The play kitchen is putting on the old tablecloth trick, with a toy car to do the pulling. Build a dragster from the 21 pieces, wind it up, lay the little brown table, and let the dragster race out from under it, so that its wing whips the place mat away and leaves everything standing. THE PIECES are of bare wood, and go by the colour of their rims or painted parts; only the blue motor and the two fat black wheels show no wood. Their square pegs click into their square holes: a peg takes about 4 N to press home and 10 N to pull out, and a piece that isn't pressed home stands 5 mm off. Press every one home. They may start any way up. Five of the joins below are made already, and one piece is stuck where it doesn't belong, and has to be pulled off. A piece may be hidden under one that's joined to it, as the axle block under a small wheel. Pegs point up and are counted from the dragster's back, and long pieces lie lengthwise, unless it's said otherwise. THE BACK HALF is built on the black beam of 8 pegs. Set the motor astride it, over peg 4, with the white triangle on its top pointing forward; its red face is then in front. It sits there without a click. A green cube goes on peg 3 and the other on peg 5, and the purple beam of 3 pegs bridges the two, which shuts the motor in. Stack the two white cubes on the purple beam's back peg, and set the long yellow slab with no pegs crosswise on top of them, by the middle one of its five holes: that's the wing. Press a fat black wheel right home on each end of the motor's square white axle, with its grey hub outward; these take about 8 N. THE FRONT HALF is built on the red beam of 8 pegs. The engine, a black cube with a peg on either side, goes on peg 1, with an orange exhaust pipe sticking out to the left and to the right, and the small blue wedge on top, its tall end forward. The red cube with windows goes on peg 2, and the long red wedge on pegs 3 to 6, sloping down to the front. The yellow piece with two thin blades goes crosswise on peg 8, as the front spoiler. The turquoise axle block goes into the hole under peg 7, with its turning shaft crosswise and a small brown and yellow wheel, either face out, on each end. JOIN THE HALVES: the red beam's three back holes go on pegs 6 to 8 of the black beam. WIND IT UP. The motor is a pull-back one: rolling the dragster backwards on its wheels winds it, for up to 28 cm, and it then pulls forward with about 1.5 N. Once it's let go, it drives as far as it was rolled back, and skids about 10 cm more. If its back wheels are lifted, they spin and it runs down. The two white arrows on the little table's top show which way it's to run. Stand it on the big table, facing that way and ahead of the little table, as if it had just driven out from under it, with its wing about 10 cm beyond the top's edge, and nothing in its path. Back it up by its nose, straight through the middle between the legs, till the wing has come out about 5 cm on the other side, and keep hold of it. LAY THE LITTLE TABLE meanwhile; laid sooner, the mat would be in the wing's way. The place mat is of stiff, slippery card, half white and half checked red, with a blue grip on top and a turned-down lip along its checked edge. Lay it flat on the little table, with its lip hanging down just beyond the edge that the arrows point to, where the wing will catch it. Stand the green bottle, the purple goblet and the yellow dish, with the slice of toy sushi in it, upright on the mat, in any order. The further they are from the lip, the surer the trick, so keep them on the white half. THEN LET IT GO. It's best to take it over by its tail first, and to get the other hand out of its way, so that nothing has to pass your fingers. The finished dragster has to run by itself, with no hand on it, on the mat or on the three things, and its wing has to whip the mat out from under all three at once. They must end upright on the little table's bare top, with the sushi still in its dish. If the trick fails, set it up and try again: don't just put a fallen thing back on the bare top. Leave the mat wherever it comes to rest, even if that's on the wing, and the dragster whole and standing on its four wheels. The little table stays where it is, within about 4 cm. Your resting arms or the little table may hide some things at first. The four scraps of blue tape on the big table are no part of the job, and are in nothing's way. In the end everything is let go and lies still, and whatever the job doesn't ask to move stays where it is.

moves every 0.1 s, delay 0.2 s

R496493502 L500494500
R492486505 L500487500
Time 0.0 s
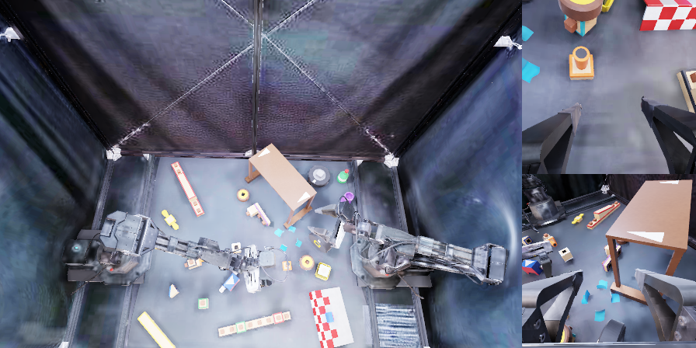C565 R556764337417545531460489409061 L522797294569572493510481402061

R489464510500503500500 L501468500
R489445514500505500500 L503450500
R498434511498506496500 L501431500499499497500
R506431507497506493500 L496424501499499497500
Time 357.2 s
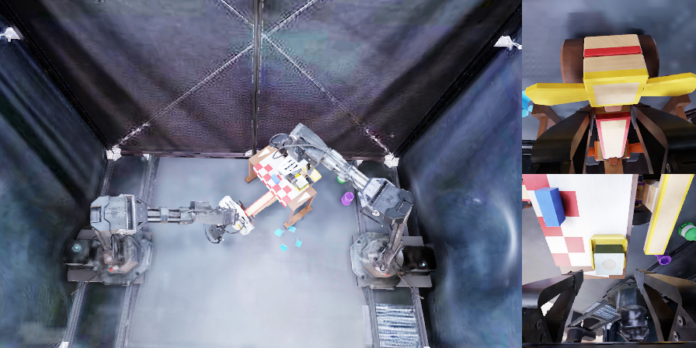C565 R545751368519595476424498435060 L498797352539586533434500576031

R555519505505512504500
R556528510506514504500
R555538511507515504500
R555544509507515503500
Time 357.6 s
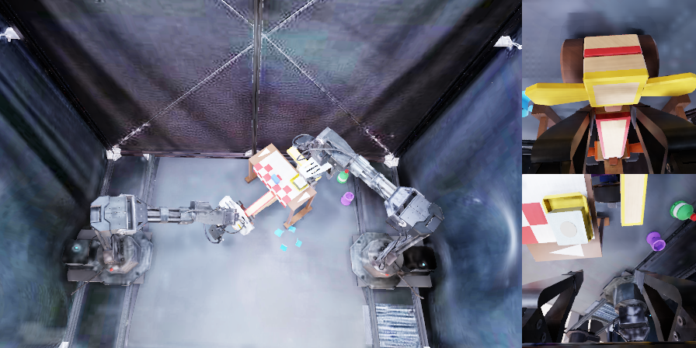C565 R563751366512597478418498443060 L498797352539586533434500576031

R554552507507515503500
R554557506508515503500
R550562507507514502500
R546565507507514501500
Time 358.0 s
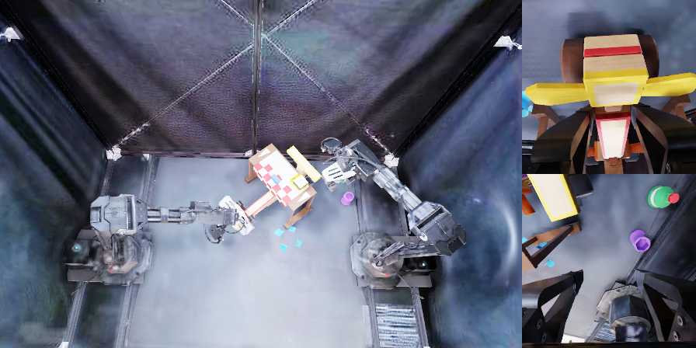C565 R582765368504599487409498460060 L498797352539586533434500576031

R534557507505510500500
R523547506503507500500
R512530504
R506519501
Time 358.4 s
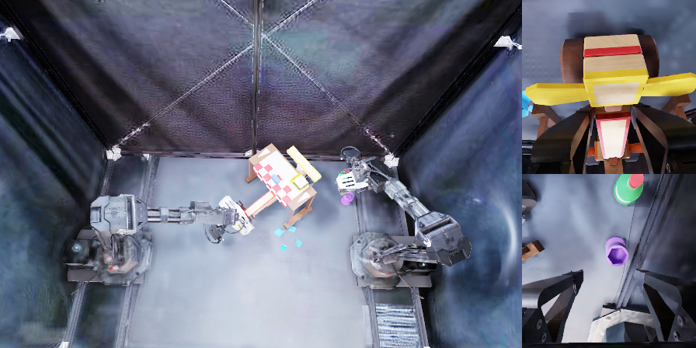C565 R597784371500600496403499474060 L498797352539586533434500576031

R503512499
R502510499
R502509499
R502509499
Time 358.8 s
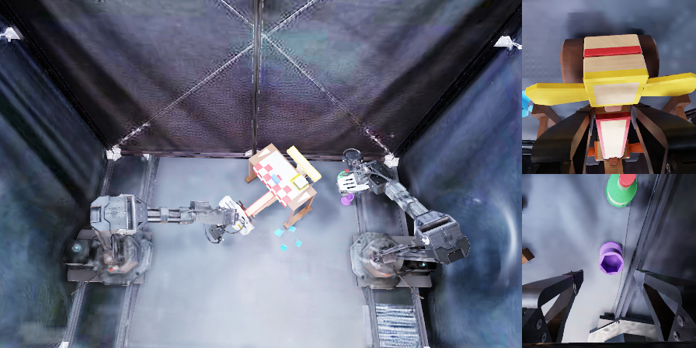C565 R598788371499600498403498476060 L498797352539586533434500576031

R502506499
R501503500
hold
hold
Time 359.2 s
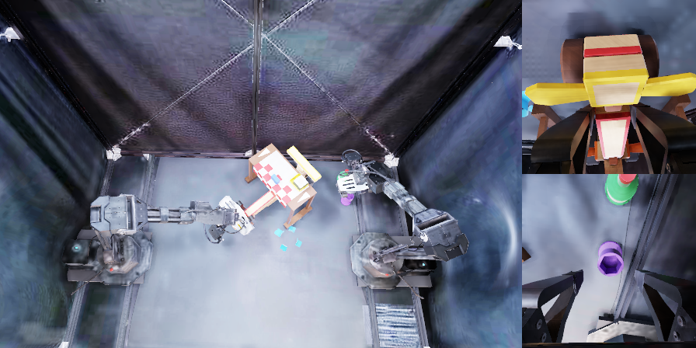C565 R599790371500600496403499476060 L498797352539586533434500576031

hold
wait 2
R500503500
R501507500
R501515500
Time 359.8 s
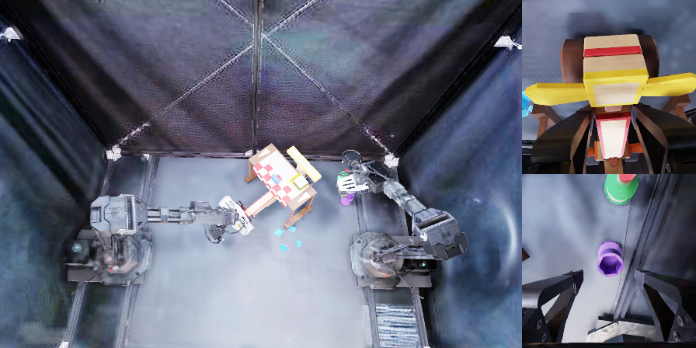C565 R599790371500600495403499476060 L498797352539586533434500576031

R502521500
R502522499
R501520499501501500500
R500512499
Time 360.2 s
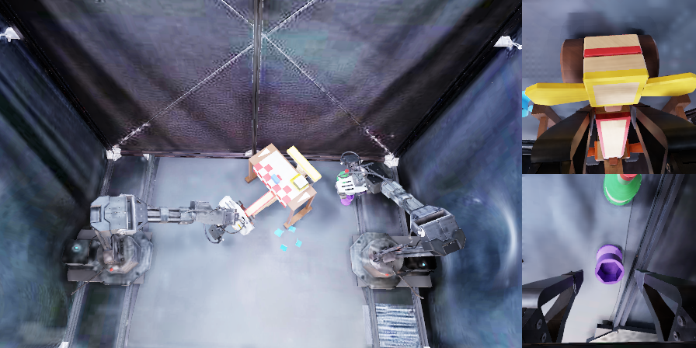C565 R599795372500600496403499476060 L498797352539586533434500576031

R500506499
R500503498
R500501498
hold
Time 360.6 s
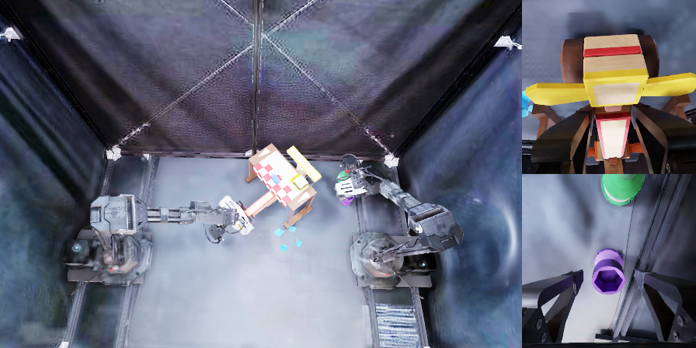C565 R599799372500600497403499476060 L498797352539586533434500576031

R500501498
R500500499500500500463
R499500499500500500463
R500500499500500500476
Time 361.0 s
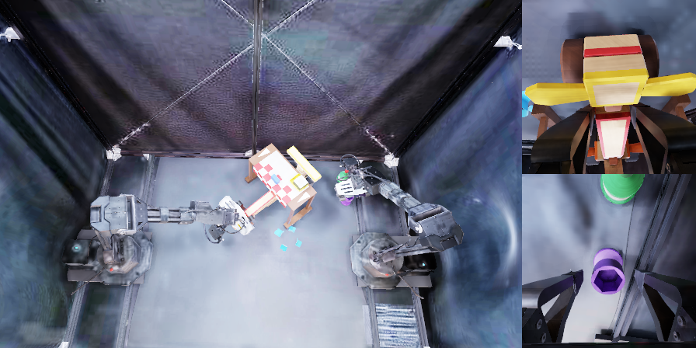C565 R599799371500600497403499476054 L498797352539586533434500576031

R499500500500500500489
R500500500500500500489
R500500500500500500489
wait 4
R500497500
R500493500
R499482500
R498473501500499500490
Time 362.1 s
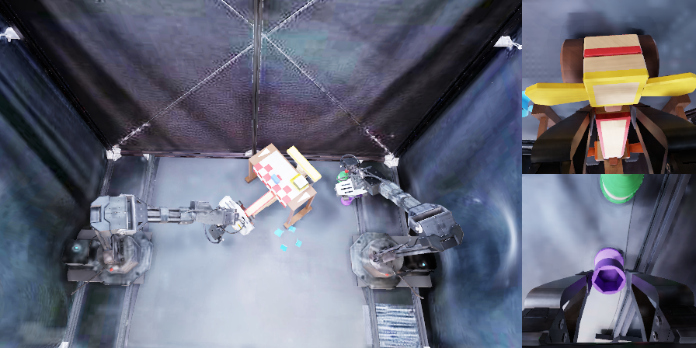C565 R599799371500600496403499476035 L498797352539586533434500576031

R491460504501496501490
R484451505502493501490
R475445507502490501490
R470441510502487501490
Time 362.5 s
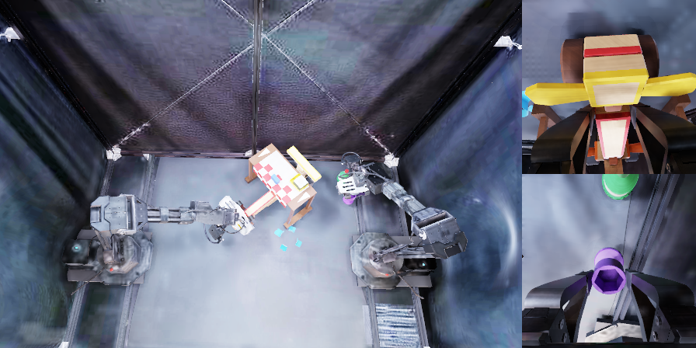C565 R598788370501600495403499474035 L498797352539586533434500576031

R466441511501486501490
R463442512501486501490
R460445511501486501490
R457447509501485501490
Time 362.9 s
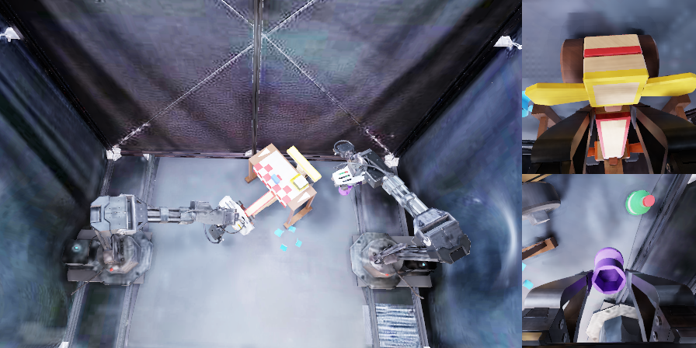C565 R589772373501600495407499462035 L498797352539586533434500576031

R454450507501484501490
R452452506501484501490
R450455504501484501490
R450458502500484501490
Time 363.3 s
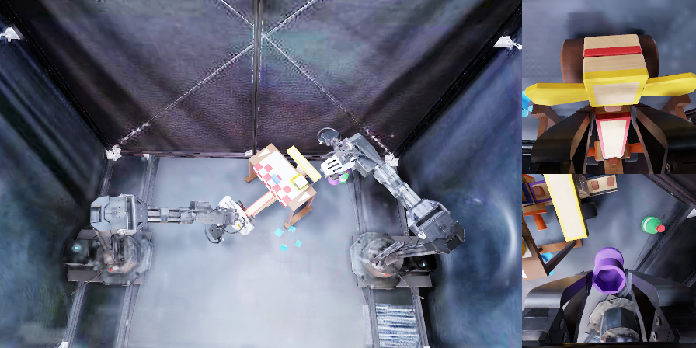C565 R575755376502600496415499447035 L498797352539586533434500576031

R449462498500484501490
R449466497501484502490
R449475497501486502490
R450484499501487502490
